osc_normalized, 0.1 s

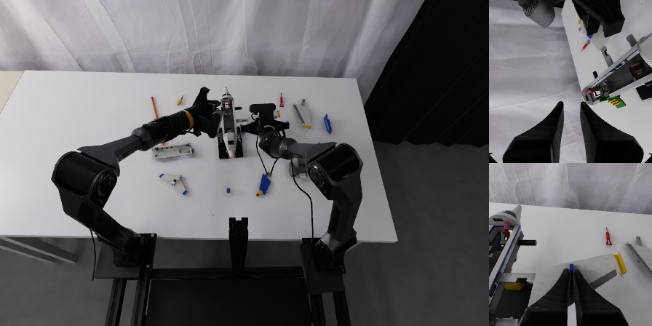R 440 -97 131, 85 9 -51, 11 -99 0, 5. L 410 59 224, 73 -56 -40, -33 23 -92, 19. Camera -191 -29 918, 49 -1 -87, 2 -100 2

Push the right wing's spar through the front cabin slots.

[-0.001, 0.019, -0.001, 0.000, 0.000, 0.000, 1.00, 0.000, 0.000, 0.000, 0.000, 0.000, 0.000, 0.61]
